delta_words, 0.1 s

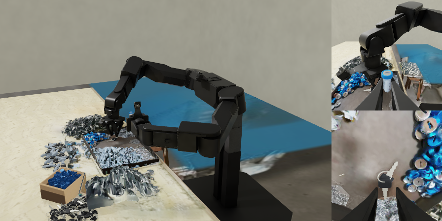R -261 769 1756, -1 100 -1, -86 0 51, 29. L -159 631 1647, -38 -3 92, 92 0 38, 12. Base. Camera 802, 0 34 94, 100 0 0

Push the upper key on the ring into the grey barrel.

R right 1 down 5 tipaway 0 open 1 L right 0 close 12 B500500500
